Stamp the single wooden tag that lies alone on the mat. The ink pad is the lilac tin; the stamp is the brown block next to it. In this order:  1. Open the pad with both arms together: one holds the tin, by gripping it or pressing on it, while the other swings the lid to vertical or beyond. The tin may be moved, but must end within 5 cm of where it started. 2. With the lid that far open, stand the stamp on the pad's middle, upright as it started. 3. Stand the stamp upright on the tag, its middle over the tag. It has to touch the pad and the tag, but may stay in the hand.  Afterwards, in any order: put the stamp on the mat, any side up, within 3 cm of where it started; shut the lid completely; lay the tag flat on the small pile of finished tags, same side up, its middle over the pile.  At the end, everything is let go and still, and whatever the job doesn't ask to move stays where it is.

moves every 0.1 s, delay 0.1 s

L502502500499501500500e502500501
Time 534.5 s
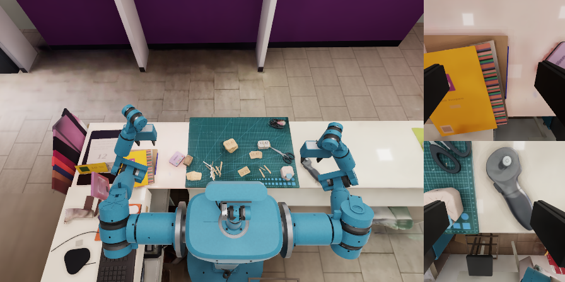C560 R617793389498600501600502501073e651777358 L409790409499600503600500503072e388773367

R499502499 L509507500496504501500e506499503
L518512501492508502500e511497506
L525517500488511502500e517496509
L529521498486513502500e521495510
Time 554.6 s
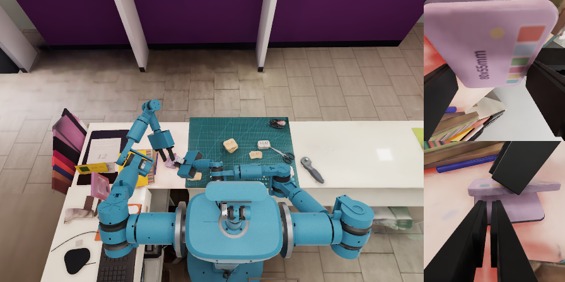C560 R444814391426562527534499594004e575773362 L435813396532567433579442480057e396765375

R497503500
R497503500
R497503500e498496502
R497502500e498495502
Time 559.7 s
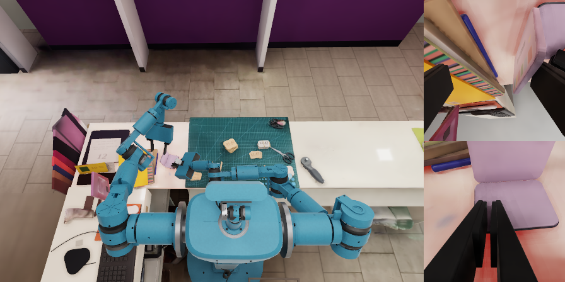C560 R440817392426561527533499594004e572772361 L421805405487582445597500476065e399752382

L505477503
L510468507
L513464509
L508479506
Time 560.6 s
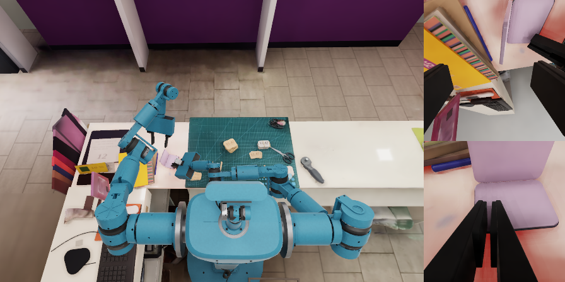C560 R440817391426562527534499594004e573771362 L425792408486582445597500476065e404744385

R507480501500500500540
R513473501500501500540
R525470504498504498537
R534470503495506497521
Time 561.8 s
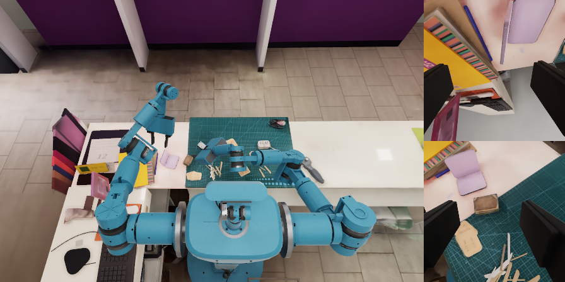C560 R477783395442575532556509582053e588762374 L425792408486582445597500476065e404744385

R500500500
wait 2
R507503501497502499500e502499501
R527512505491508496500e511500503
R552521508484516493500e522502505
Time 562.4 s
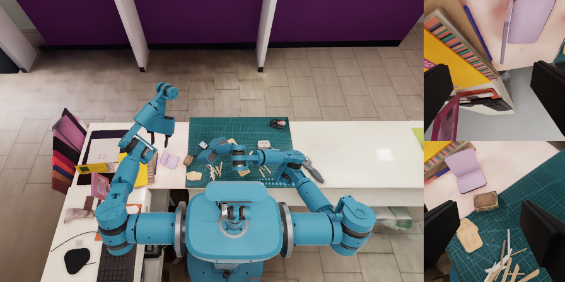C560 R482786395445578530561513579053e592762375 L425792408486582445597500476065e404744385

R574526507478522490500e533503506
R591527501475525487500e541502505
R602522494475527486500e546502504
R606515488476527484500e549502502
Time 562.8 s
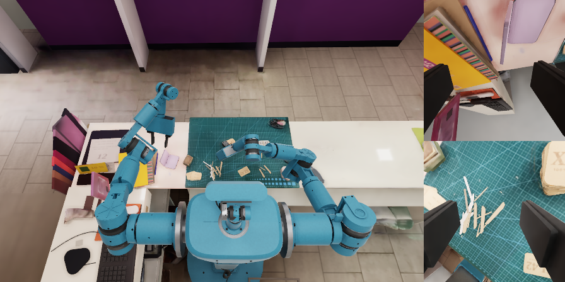C560 R520797395470594514587521544053e606763376 L425792408486582445597500476065e404744385

R604508482479525483500e547501499
R595501480483522485500e544501497
R582497481486518486500e539500496
R562495484490513489500e528499496
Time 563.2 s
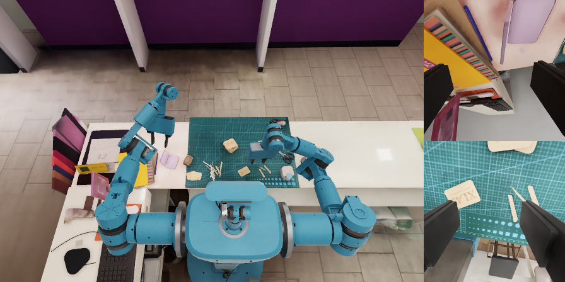C560 R561799387495600492600505508053e623763376 L425792408486582445597500476065e404744385

R536496491495507494500e517500497
R513498497498503498500e507500499
R502499500
hold
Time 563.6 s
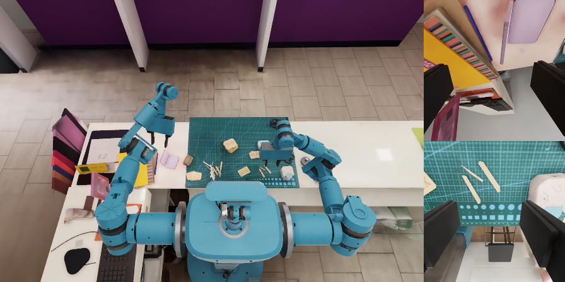C560 R570798384500599488600500501053e629763375 L425792408486582445597500476065e406745385

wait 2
L522512495499503500500e517507500
L571537481498510501500e552522498
L607550465498515501500e578531492
L590537465499512499500e566524489
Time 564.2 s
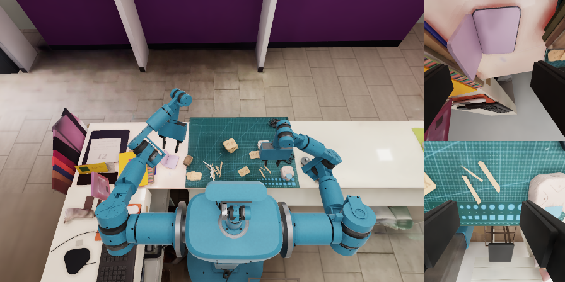C560 R570797385500599488600500501053e629763375 L450804401479581445594500465065e417749384

L541516482499506499500e529511493
L507503496
hold
hold
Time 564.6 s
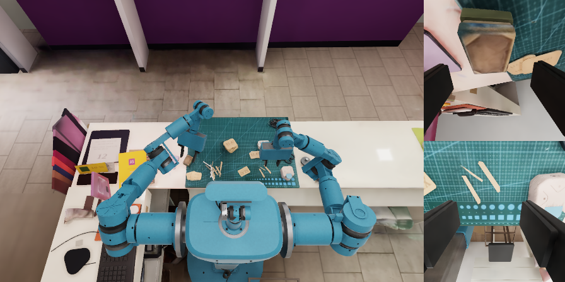C560 R570797385500599488600500501053e629763375 L461808396477581446592499460065e430754382

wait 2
L500506501
L500512501500501500500
L500514500500502500500
L500514500
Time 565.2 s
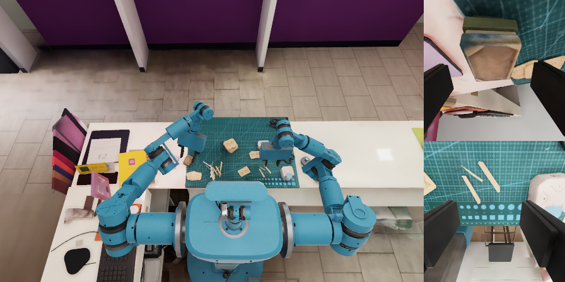C560 R570797385500599488600500501053e629763375 L461812397476581446591499459065e430755381

L499513501500502500500
L499507501
L500502500500500500495
L500500500500500500495e501504498
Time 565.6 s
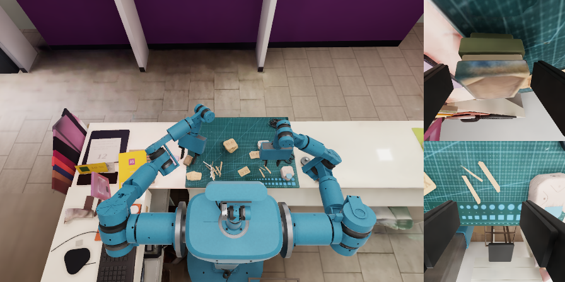C560 R570797385500599488600500501053e629763375 L460815397475581447590499457063e431756381

L500500500500500500491
L501500499500500500491
L500500500500500500491
L500500500500500500491
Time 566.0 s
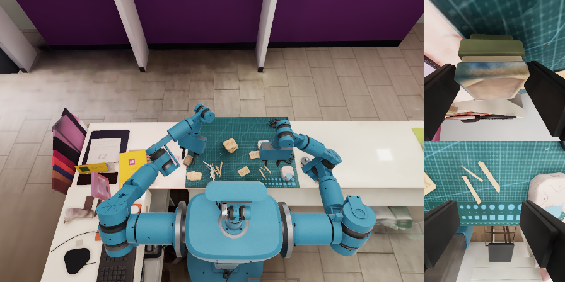C560 R570797385500599488600500501053e629763375 L460815397475581447590500457051e431757381

L500500500500500500491
L500500500500500500491
L500500500500500500491
L500500500500500500491
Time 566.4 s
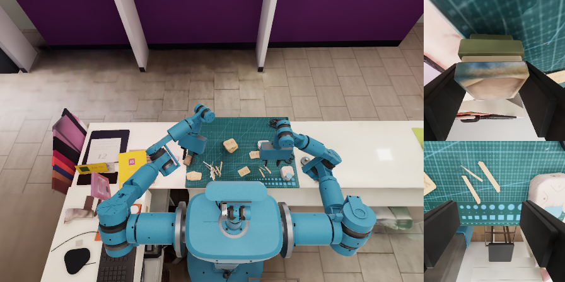C560 R570797385500599488600500501053e629763375 L460815397475581447590500457038e431757381

L500500500500500500491
L500500500500500500491
L501500500500500500495
L500500500500500500495
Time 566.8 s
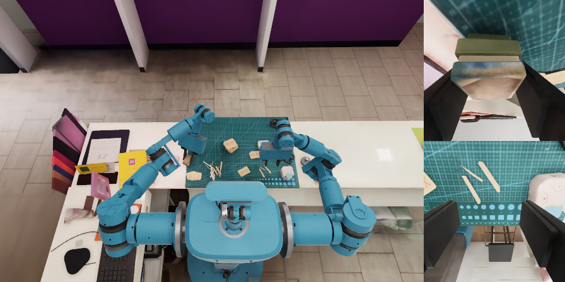C560 R570797385500599488600500501053e629763375 L460815397475581447590500457036e431757381

L498494500500500500495
L497488500500500500505
L486480500500495500500
L475474500501490500500
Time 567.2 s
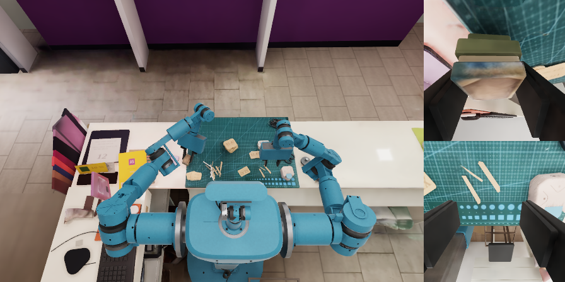C560 R570797385500599488600500501053e629763375 L458810397477581446592500460036e429756381

L483485501501494500500
L496497501
hold
hold
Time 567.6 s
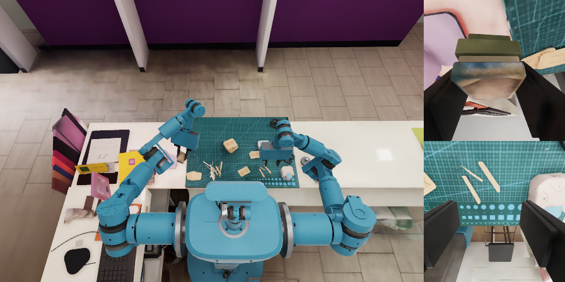C560 R570797385500599488600500501053e629763375 L453806397479581446594500465036e420758381

hold
L484507500499496499500e484507498
L454520499499490500500e456519492
L446522498500488501500e451521489
L471511499500494501500e474510494
L494502500
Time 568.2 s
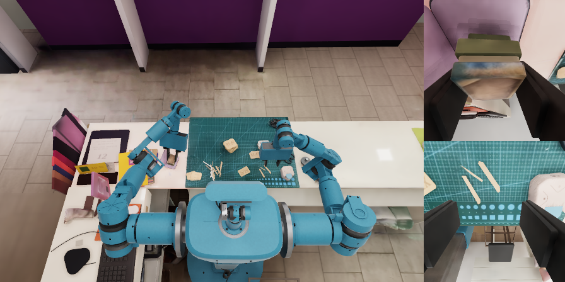C560 R570797385500599488600500501053e629763375 L438813396486581443597500477036e409762379

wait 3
L500501500
L500502500
L500503500
L500503500
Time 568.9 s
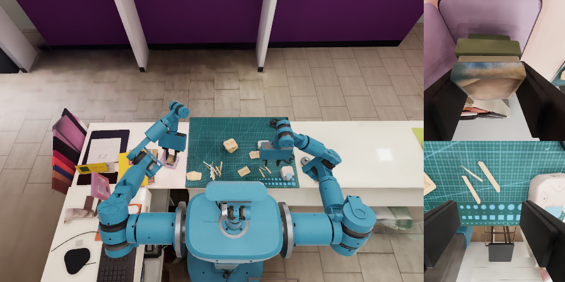C560 R570797385500599488600500501053e629763375 L438813397486581443597500476036e408763378

L500502500
L500502500
L500503500
L500503500e496497501
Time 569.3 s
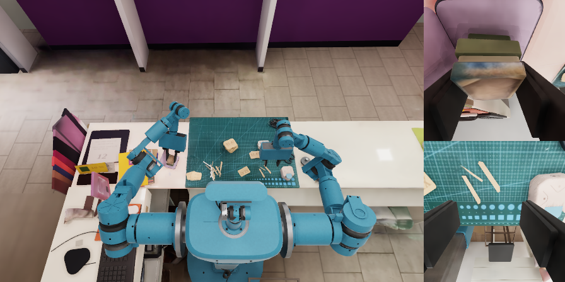C560 R570797385500599488600500501053e629763375 L438814397486581443597500476036e408763378

L500500500
L500500500
L501500499
L500499500
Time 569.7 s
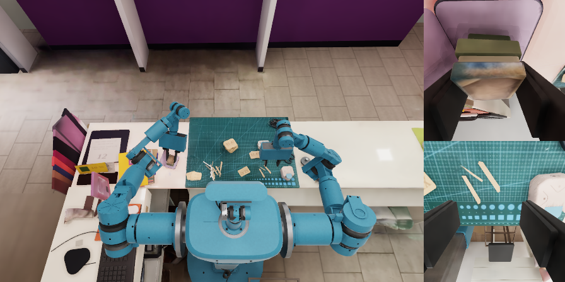C560 R570797385500599488600500501053e629763375 L438814396486581443597500476036e408762379

L500498501
L500499500
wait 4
L501492500
L502484500
L517478499500492500500
L531474498500484500500
L536473497500483499500
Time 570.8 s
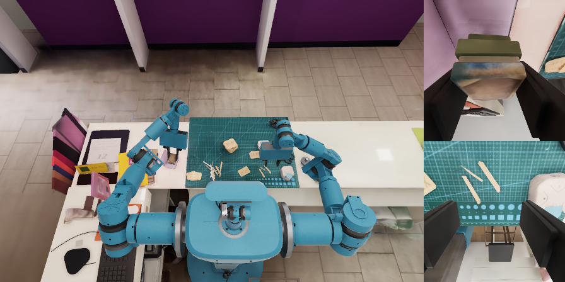C560 R570797385500599488600500501053e629763375 L445806396493581441599501489036e410760380

L536473497500483499500
L535473497500482499500e504492504
L535473497500482499500e502492503
L534473497500483500500
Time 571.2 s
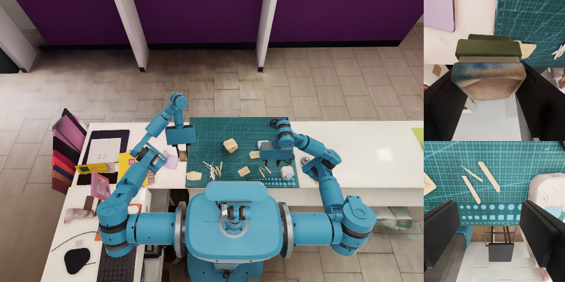C560 R570797385500599488600500501053e629763375 L460794394509580441599501517036e414757381

L535473497500483499500
L535473497501482499500
L535474497501482500500
L520485498500491499500
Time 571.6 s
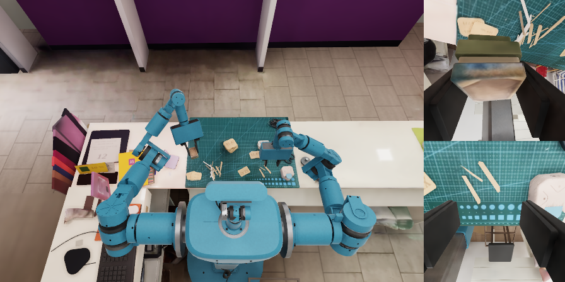C560 R570797385500599488600500501053e629763375 L475783393525581447590501543036e416756381

L505496499
hold
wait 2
L507504500500498501500e503501500
L527515498499494501500e510505498
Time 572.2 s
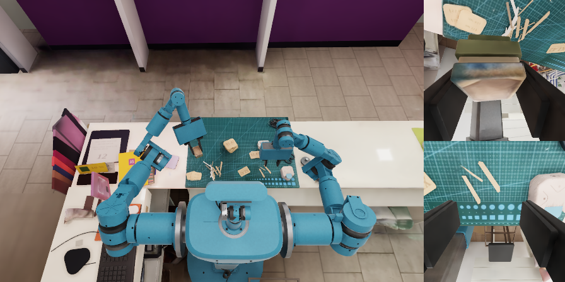C560 R570797385500599488600500501053e629763375 L477782393527581447589500545036e419757381

L551528495499490502500e519511495
L569539492499487502500e527514493
L579545488500485502500e531517490
L582547485500484501500e532517488
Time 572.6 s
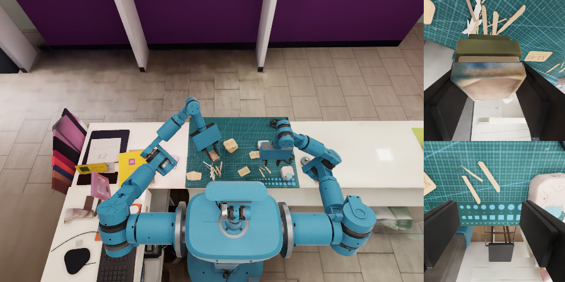C560 R570797385500599488600500501053e629763375 L505797391535581453578502563036e428761379

L577542483501486499500e531515487
L569535481501488499500e529514487
L554525483501491499500e524510489
L532515489501496499500e514505493
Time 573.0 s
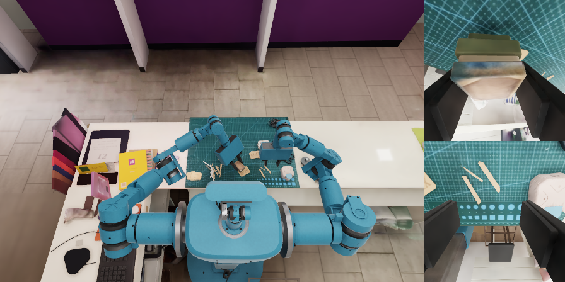C560 R570797385500599488600500501053e629763375 L535812385545581462564500577036e439767374

L511506495e505502498
L501501499
hold
hold
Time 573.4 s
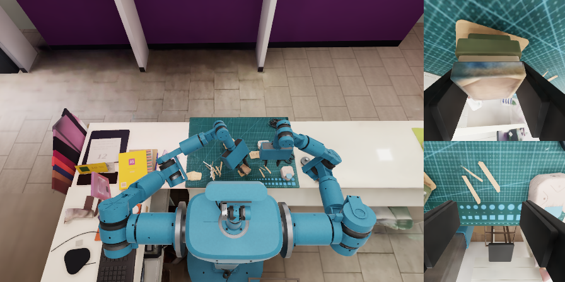C560 R570797385500599488600500501053e629763375 L538814384545581463564500577036e442768373

hold
L501501500
L500502500
L500502500
L500503500
L500503500
L500503500
L500502500e503506496
L500502500e503506495
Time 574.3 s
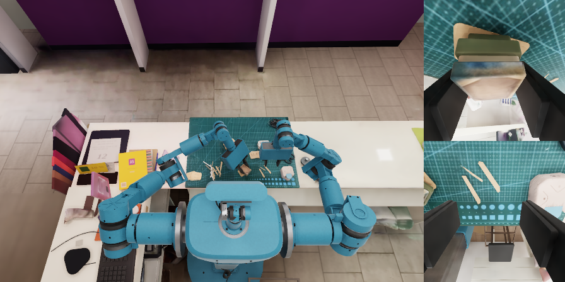C560 R570797385500599488600500501053e629763375 L538815384546581463564499577036e442768373

L500500500
L500500500
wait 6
L500489500
L500478500
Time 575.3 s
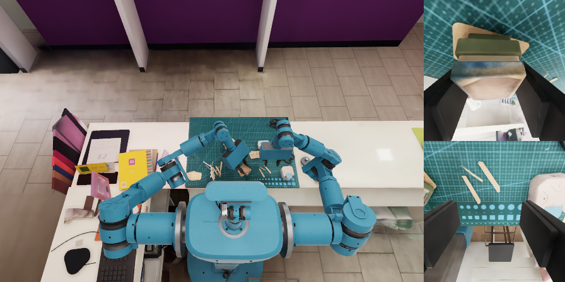C560 R570797385500599488600500501053e629763375 L538814384545581463564500577036e442768373

L486474500500508500500
L470474500500516500500
L466472502500518500500
L466472502501518500500
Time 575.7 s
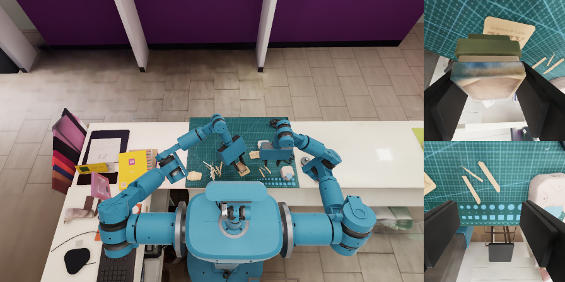C560 R570797385500599488600500501053e629763375 L528802383537581454578500563036e441761377

L467472501501518500500
L466472501500518500500
L467473501500518500500
L467473501500518500500
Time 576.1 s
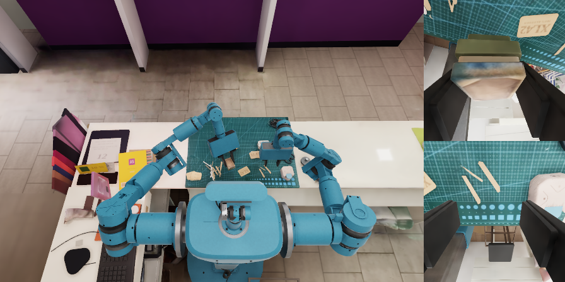C560 R570797385500599488600500501053e629763375 L513790383523581446592500538036e439750381

L467472501500518500500
L467473501500518500500
L481484501501510500500
L496496501
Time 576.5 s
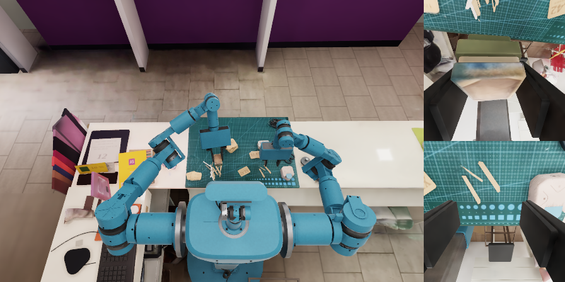C560 R570797385500599488600500501053e629763375 L501781383510581443599499516036e437743384

hold
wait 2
L499502501e499501500
L495508504500503499500e499502500
L489515508501506499500e498503500
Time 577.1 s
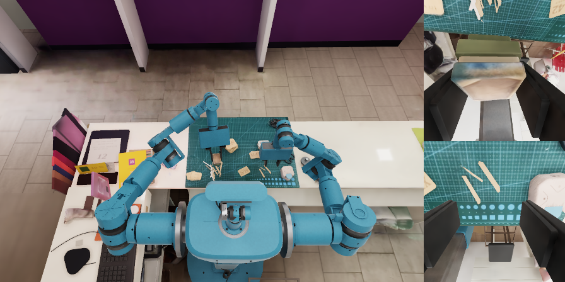C560 R570797385500599488600500501053e629763375 L500782384509582443599498514036e437743384

L484522510502508500500e497504500
L479527512502511500500e497504500
L474531514502513501500e497505500
L470532515501514501500e496506499
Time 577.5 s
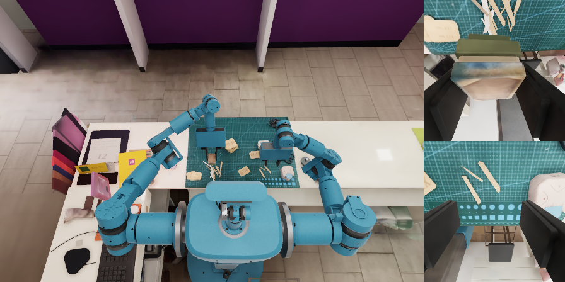C560 R570797385500599488600500501053e629763375 L491793389500583445600498497036e435745384

L467532514500514501500e495507499
L465531513500515501500e495507499
L464529511499515502500e495507499
L465526510498514502500e496506499
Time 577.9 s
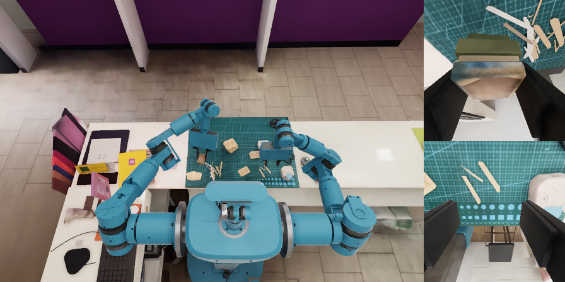C560 R570797385500599488600500501053e629763375 L477806394487583446596499474036e434747384

L468521508498513502500e496506499
L473516506498510501500e496505499
L479512505498507501500e496503500
L487507502499505501500e499502500
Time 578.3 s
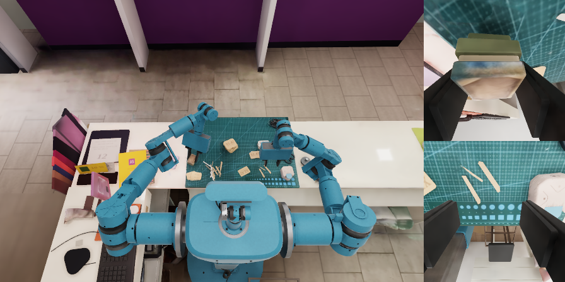C560 R570797385500599488600500501053e629763375 L465813397476581447591499459036e432749383

L495503501e500501500
L499501500
hold
hold
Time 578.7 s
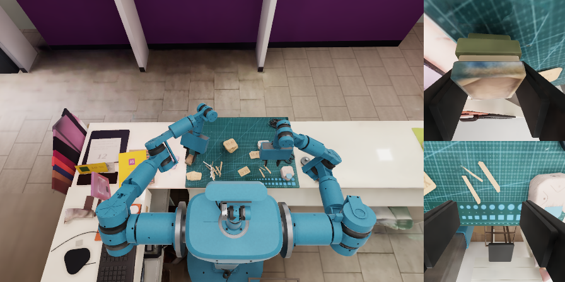C560 R570797385500599488600500501053e629763375 L463814397475581447590500457036e432750383

hold
L501502500
L501503500500499500500
L500503500
L500503500e507513494
L500502500499500500516e507512494
L503501498499500499516
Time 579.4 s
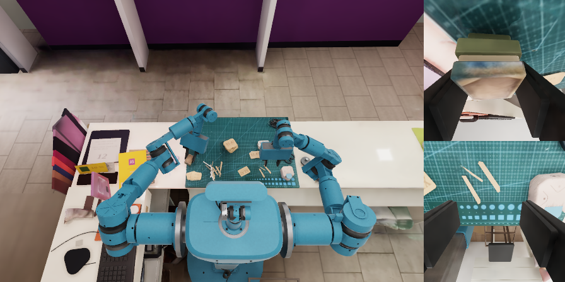C560 R570797385500599488600500501053e629763375 L463816397475581446590500457044e433752382

L500500500500500500508
hold
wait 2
L500487500
L500474500
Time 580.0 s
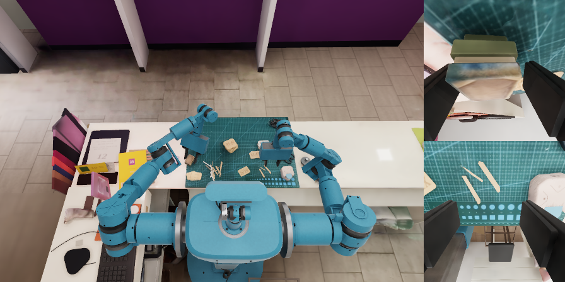C560 R570797385500599488600500501053e629763375 L464814397475581446590500457052e432752382

L494464501499495494500
L488460501497489489500
L475458503497487487495e453499503
L467457504497487487495
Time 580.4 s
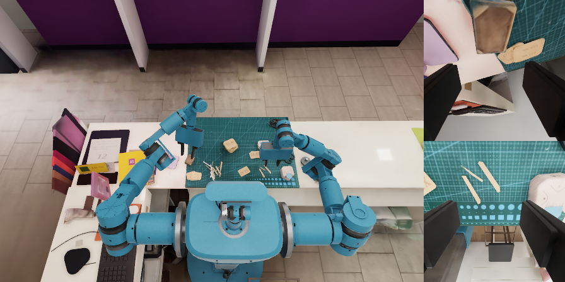C560 R570797385500599488600500501053e629763375 L458797397493581441594486469050e422750384

L478475503498492493491
L493494502500498499491
L500500500500500500491
L500500500500500500491
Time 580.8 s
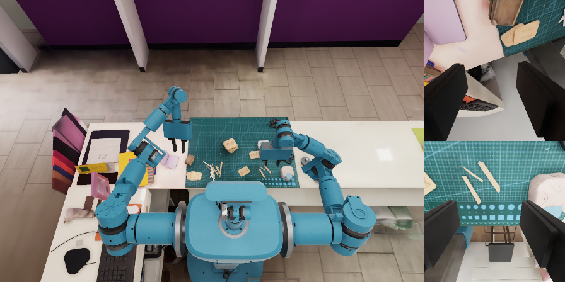C560 R570797385500599488600500501053e629763375 L452790398502580440595480476038e412750384

L500500500500500500492
L500500500500500500495
hold
hold
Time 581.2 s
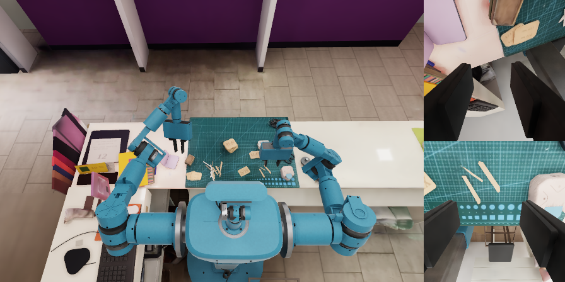C560 R570797385500599488600500501053e629763375 L452790398502580440595480476031e411750383

hold
L484508502e489506497
L448525506500500498500e465517491
L420535505e448524484
L432528501e457519484
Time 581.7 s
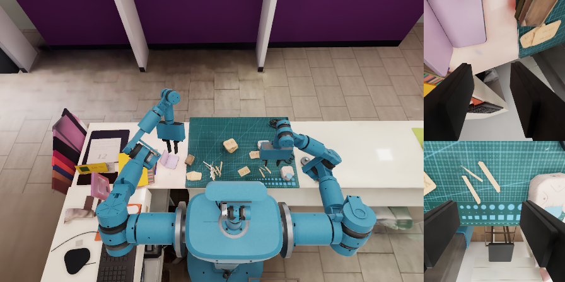C560 R570797385500599488600500501053e629763375 L434799400503580440594478475030e403754381

L470512499e481508492
L494503499
hold
hold
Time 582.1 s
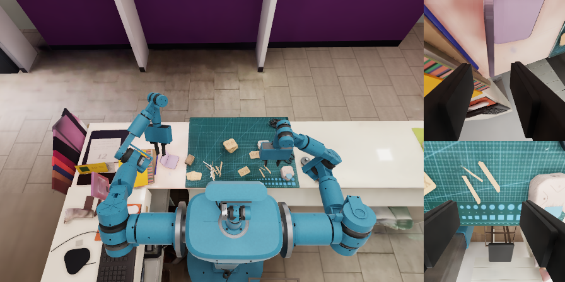C560 R570797385500599488600500501053e629763375 L426802399504580440595478476030e395758378

hold
L501505500500499500495
L502511500500498500495
L503513499500499500491
L502512499500500500491
L501507499500500500491
